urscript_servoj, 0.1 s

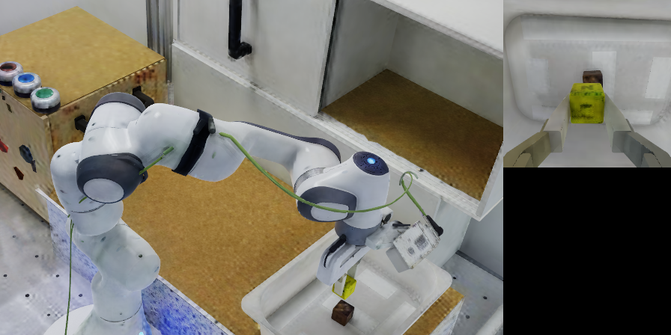R joints 0 -13 -49 -124 -12 115 -89, 304 -402 120, -1 0 -100, 100 4 -1, 36. Camera -619 -909 1284, 58 50 -64, 69 -72 6
servoj([-0.0060, -0.2201, -0.8535, -2.1724, -0.2138, 2.0093, -1.5553])
rq_move(140)

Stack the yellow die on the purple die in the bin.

servoj([0.0094, -0.1439, -0.8905, -2.1894, -0.1443, 2.0951, -1.6294])
rq_move(255)
